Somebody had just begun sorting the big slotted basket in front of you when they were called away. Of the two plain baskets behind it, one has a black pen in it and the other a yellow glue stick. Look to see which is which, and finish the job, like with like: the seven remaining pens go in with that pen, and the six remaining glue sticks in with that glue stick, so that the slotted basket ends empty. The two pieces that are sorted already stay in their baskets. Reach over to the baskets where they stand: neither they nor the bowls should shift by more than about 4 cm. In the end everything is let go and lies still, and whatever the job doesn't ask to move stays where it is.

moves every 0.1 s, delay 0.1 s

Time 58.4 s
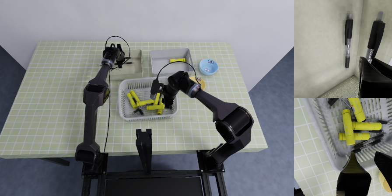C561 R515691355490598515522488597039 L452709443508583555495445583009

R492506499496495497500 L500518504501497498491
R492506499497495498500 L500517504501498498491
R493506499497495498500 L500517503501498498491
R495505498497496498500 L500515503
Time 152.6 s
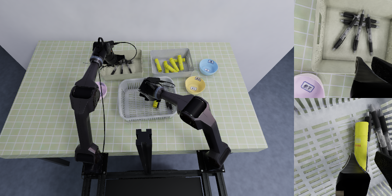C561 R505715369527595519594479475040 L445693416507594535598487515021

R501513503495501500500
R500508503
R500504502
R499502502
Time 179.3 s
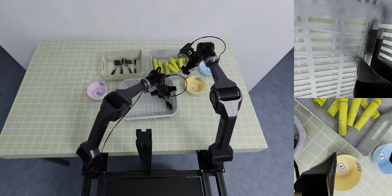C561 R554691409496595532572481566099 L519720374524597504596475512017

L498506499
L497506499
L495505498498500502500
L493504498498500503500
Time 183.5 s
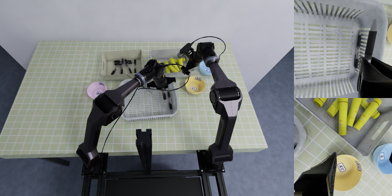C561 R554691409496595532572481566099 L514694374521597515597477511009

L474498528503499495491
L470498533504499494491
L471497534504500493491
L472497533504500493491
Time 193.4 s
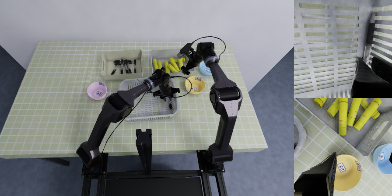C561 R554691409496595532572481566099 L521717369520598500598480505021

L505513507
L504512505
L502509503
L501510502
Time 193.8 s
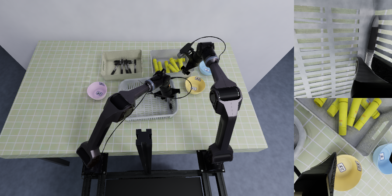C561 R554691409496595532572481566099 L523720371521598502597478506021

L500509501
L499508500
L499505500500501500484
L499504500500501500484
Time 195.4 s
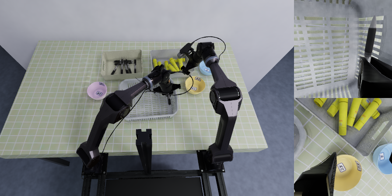C561 R554691409496595532572481566099 L522706372524597508597476504009

L494465497505499499491
L495472498503499499491
L496482498
L497488498
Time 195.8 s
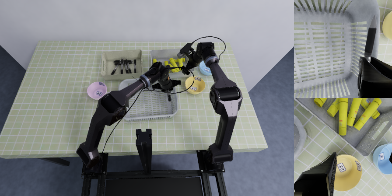C561 R554691409496595532572481566099 L521697372525596513597475503009

L498489499
L499489499
L499489499
L499490500
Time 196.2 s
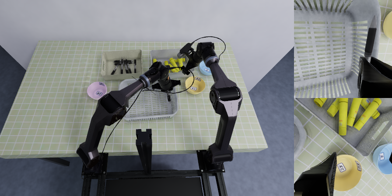C561 R554691409496595532572481566099 L521696371524596513597475503009

L500493500
L501496500
hold
hold
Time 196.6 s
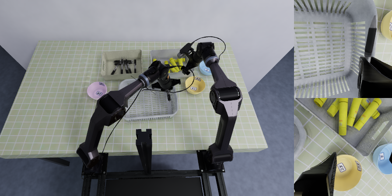C561 R554691409496595532572481566099 L520694371525596514597475504009

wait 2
L497497503501500499491
L493493506
L484492515502499498491
L475493524503499497491
L469497530503499496491
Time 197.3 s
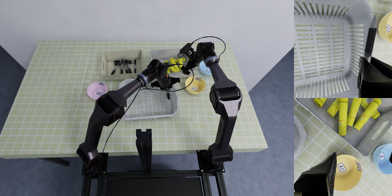C561 R554691409496595532572481566099 L518692374526595516596473503009

L469500532503499495491
L471502531503499495491
L471503531503499495491
L472503530503499494491
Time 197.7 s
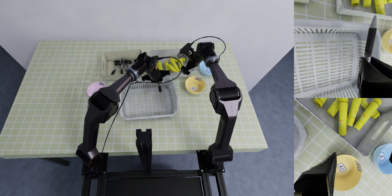C561 R554691409496595532572481566099 L507691384529594519595470505009

L472502531503499494491
L472502531503499494491
L471502531503499495491
L471503532503499495491
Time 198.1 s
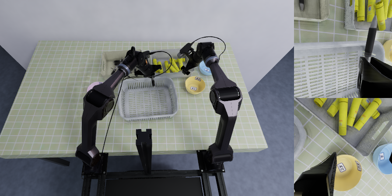C561 R554691409496595532572481566099 L498690394534592522593465505009

L472504533504499494491
L472504534504499494491
L472504535504499494491
L472504535504499494491
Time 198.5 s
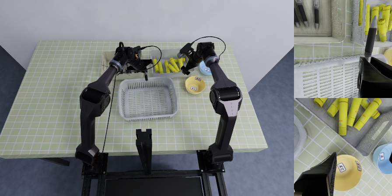C561 R554691409496595532572481566099 L488690404538589526591460505009

L472504534503499494491
L471504532503499495491
L471504531502499495491
L471505530503499494491
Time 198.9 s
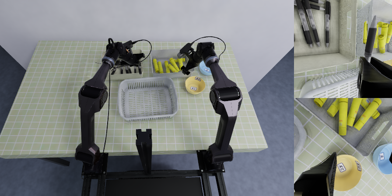C561 R554691409496595532572481566099 L479690415542585531589455504009

L470505530503499494491
L471507530504499494491
L471508530505499494491
L475516529504500494491
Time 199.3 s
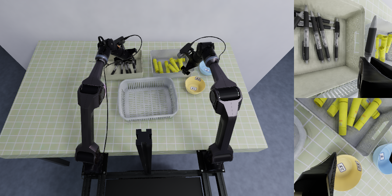C561 R554691409496595532572481566099 L470691425546581536586450504009

L478524528503500494491
L487534521502500494491
L494541516502500494491
L500541512501499495491
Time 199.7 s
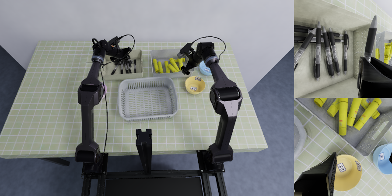C561 R554691409496595532572481566099 L463697433550578538584445502009

L503541510500499495491
L503536507499499496491
L503531505499499497491
L501523504
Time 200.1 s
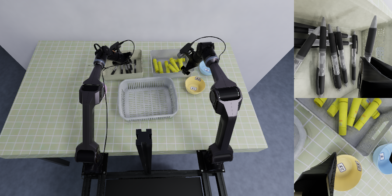C561 R554691409496595532572481566099 L464708435553576538581442502009

L500518504
L500513503
L499510502
L499508502500499499514
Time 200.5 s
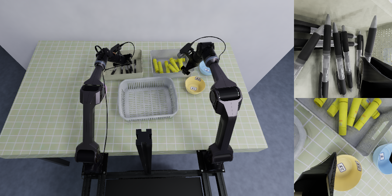C561 R554691409496595532572481566099 L464712436553576538581442502009

L499508502500499499513
L499507502500499499510
L499507502
L499507501
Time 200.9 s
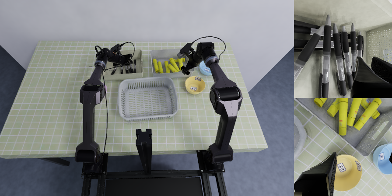C561 R554691409496595532572481566099 L464712436553575539581442502021

L500506500
L500503500
hold
L498493499
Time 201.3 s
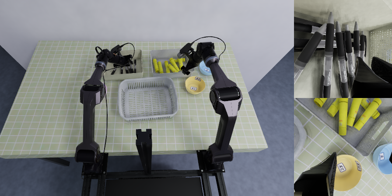C561 R554691409496595532572481566099 L465714436553575539581441503021

L497486498
L493474493501503505500
L490462489502506509500
L483456484503508513500
L478456480504509516500
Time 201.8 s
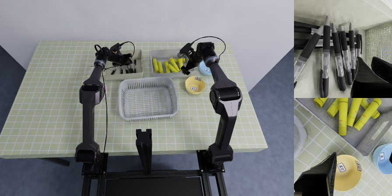C561 R554691409496595532572481566099 L463708435551577537583445499021

L472462476504510517500
L469470472503510517500
L467480469502511517500
L465485467501511517500
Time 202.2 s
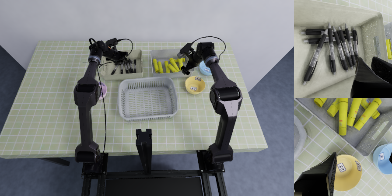C561 R554691409496595532572481566099 L456696428542583537590459488021

L465489466501511517500
L464491465501511517500
L464492465501511517540
L464493466501512517540
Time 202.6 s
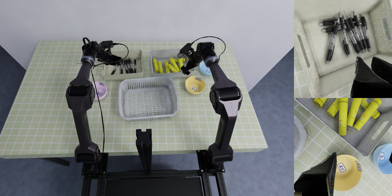C561 R554691409496595532572481566099 L445693418532589533594475475028

L464493468501512517540
L464493468501511516540
L464492468501511516531
L464492468500511516514
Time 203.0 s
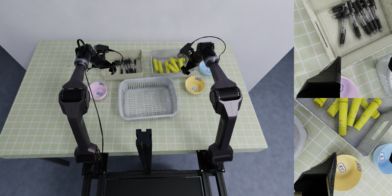C561 R554691409496595532572481566099 L434692407522593530592490463091

L464492468500512516500
L466493470500511515500
L474495477500508512500
L478495481499507510500
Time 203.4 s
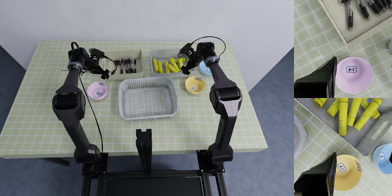C561 R554691409496595532572481566099 L424690398512595528587503451098

L480495484499506509500
L481495484499505508500
L484496486499504507500
L487496487499503506500
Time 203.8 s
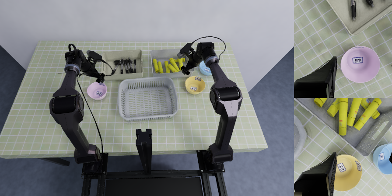C561 R554691409496595532572481566099 L419690393506596527583510445098

L488496489499503505500
L489496490499502505500
L489496490499502505500
L490496491499502504500
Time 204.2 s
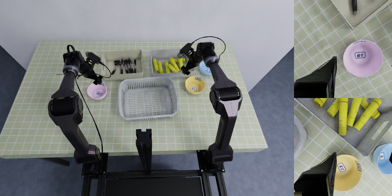C561 R554691409496595532572481566099 L416689391503596526580513442098

L490496491500502504500
L491497491499502504500
L493497493500501503500
L494497496
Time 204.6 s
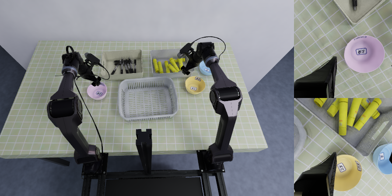C561 R554691409496595532572481566099 L415689389502597526579514440098

L495497497
L495496498
L495496498
L496497499
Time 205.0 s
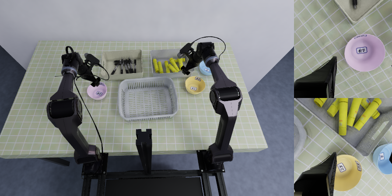C561 R554691409496595532572481566099 L414689388501597526578515440098

L498498499
hold
hold
hold
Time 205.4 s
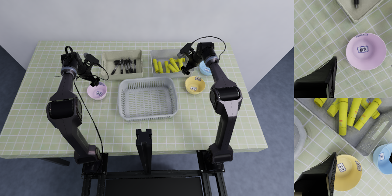C561 R554691409496595532572481566099 L413688388500596526578516440098

hold
hold
hold
hold
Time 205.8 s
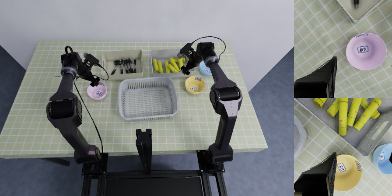C561 R554691409496595532572481566099 L413688388500596526578516440098

hold
hold
hold
hold
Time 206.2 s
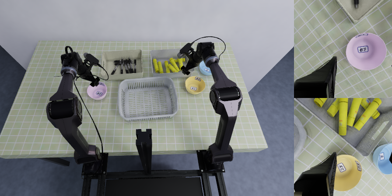C561 R554691409496595532572481566099 L413688388500596526578516440098

hold
hold
hold
